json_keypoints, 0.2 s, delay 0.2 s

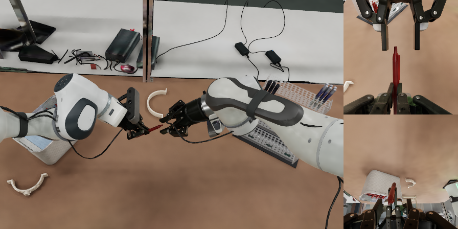R 485 -63 308, -3 76 -65, -100 -3 1, 44. L 492 0 264, 2 -64 -77, -100 -3 0, 8. Camera -10 -6 1097, 57 -9 -82, -3 -100 9
{"right": {"points": [488.2, -154.1, 386.2, 516.3, -61.8, 308.1, 452.7, -63.9, 308.7]}, "left": {"points": [488.9, 77.4, 355.8, 477.5, -0.2, 263.9, 506.0, 0.8, 263.9]}}

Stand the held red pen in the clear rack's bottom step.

{"right": {"points": [495.1, -143.7, 375.3, 524.6, -51.3, 297.6, 460.7, -53.0, 297.7]}, "left": {"points": [489.1, 77.2, 356.2, 482.0, -0.1, 264.2, 502.2, 0.6, 264.3]}}
